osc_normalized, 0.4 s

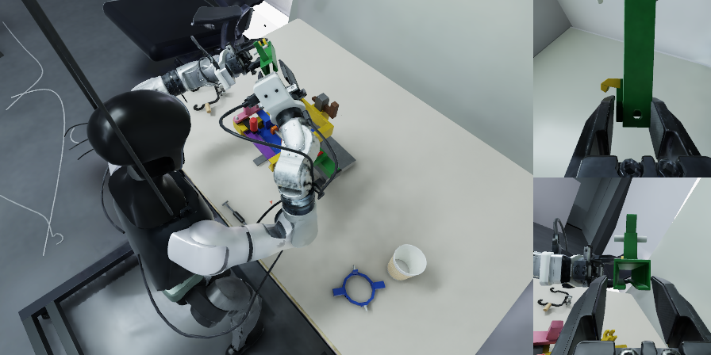R 302 23 389, 40 91 15, 78 -42 47, 38. L 358 102 366, 49 -67 56, 19 -54 -82, 27. Camera -35 -357 824, 34 40 -85, 76 -65 0

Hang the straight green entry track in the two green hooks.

[-0.022, -0.061, -0.008, 0.000, 0.000, 0.000, 0.08, 0.000, -0.002, -0.003, 0.006, -0.004, 0.003, 1.00]
